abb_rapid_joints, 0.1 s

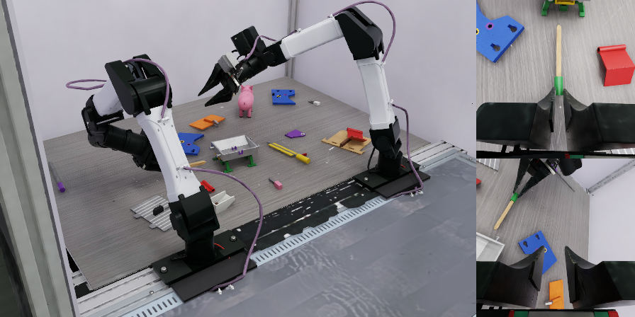R joints 28 109 80 -3 -51 -68, 404 36 179, 10 94 -33, 77 14 63, 30. L joints 4 125 85 -72 56 114, 347 207 38, -14 -85 -52, -99 14 3, 13. Camera -726 720 745, 71 -50 -50, -58 -82 0
T_ROB_R: MoveAbsJ [27.8,109.0,79.6,-3.4,-51.2,-68.5], vmax, fine, tool0;
T_ROB_R: g_MoveTo 30.3;
T_ROB_L: MoveAbsJ [4.3,125.1,84.7,-71.6,56.2,113.9], vmax, fine, tool0;
T_ROB_L: g_MoveTo 12.8;

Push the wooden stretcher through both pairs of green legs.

T_ROB_R: MoveAbsJ [27.7,109.7,84.8,-20.1,-46.7,-44.9], vmax, fine, tool0;
T_ROB_R: g_MoveTo 25.3;
T_ROB_L: MoveAbsJ [1.3,124.4,81.2,-67.5,59.3,114.5], vmax, fine, tool0;
T_ROB_L: g_MoveTo 0.0;
